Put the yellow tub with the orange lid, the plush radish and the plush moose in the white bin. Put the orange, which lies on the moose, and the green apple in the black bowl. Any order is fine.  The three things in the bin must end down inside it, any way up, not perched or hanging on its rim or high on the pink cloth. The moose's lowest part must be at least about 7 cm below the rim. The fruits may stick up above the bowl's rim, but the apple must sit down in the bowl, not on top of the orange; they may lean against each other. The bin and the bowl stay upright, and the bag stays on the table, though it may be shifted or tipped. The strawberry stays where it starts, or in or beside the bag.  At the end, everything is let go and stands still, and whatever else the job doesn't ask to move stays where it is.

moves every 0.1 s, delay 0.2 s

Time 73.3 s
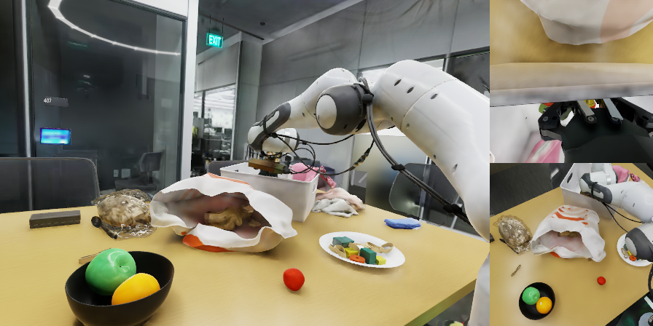C508 R529574512494599511408490538042e568484392

R501499501499501502513
R501498501499501502507
hold
hold
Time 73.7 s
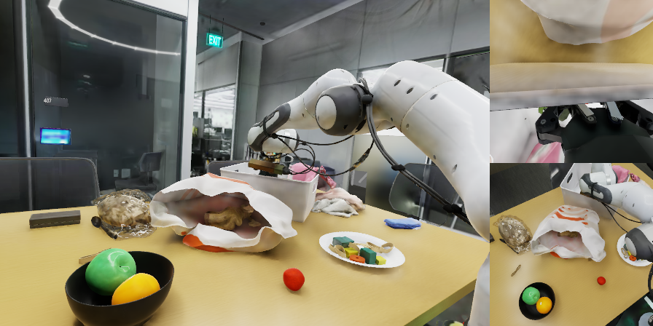C508 R529574512494599511408490538055e568484392

hold
hold
hold
hold
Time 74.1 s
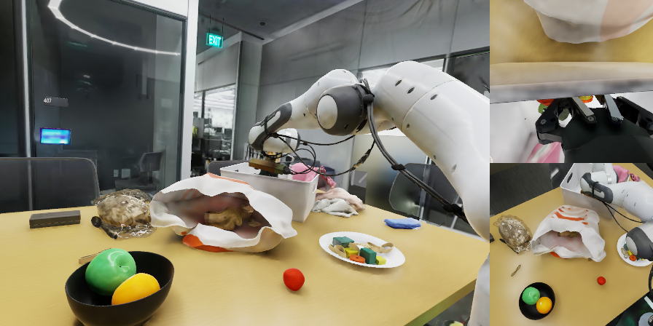C508 R530574512493599511409489539055e569484392

R499500498
R500500498
hold
hold
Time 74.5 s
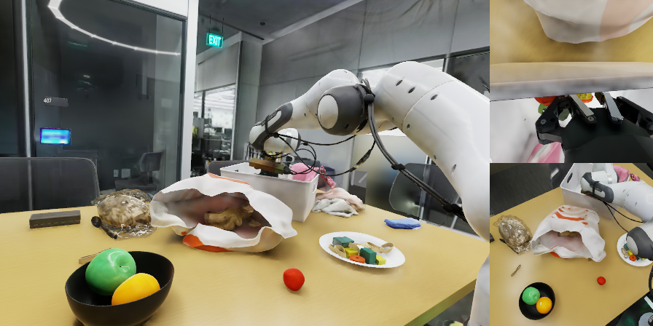C508 R529574512492599511409488539055e569484393

hold
hold
R501483498
R500466496
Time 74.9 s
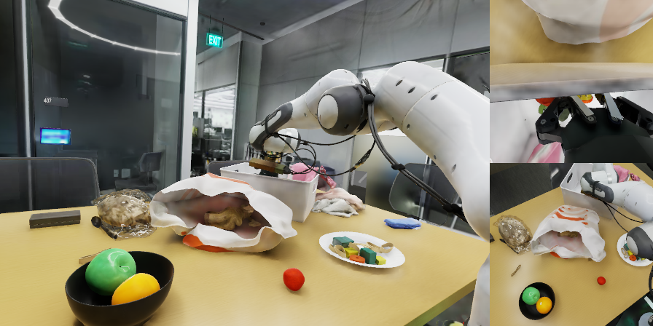C508 R529574512492599510409489539055e569484392

R500444493
R502427489
R501418484500502499500
R500416480500503498500
